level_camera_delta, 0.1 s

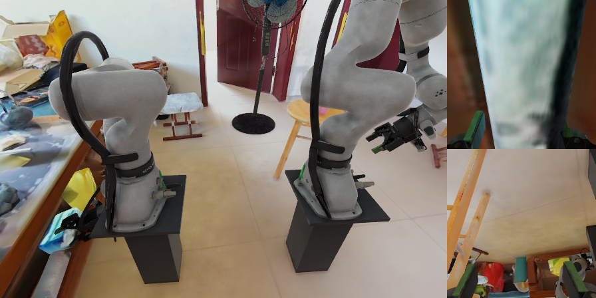R 630 509 765, -62 77 18, -28 1 -96, 91. L -653 789 515, -88 30 -37, 30 95 5, 74. Camera 847, 0 57 82, 100 0 0

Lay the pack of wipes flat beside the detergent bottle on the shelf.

R500500500500500500499 L505497499500499498509
